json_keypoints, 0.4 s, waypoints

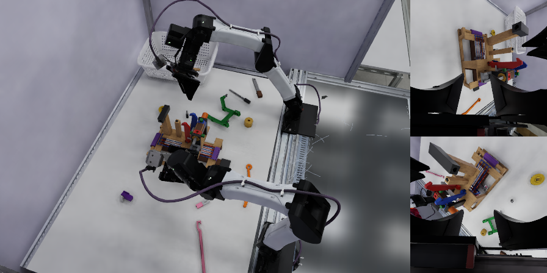R 419 -113 232, 18 60 -78, 55 -72 -43, 70. L 354 150 202, 67 -54 -51, -11 -75 65, 60. Camera 126 621 1074, 16 -55 -82, -96 -28 -1
{"right": {"points": [396.8, -185.1, 325.0, 394.1, -80.3, 251.3, 443.7, -144.9, 212.7]}, "left": {"points": [274.2, 215.5, 263.1, 349.8, 120.4, 228.2, 358.8, 180.2, 176.0]}}

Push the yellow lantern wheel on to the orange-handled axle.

{"right": {"points": [426.9, -184.1, 294.9, 457.7, -99.7, 203.4, 487.2, -182.4, 181.8]}, "left": {"points": [283.3, 224.6, 241.1, 360.1, 127.9, 213.4, 361.8, 179.9, 152.6]}}
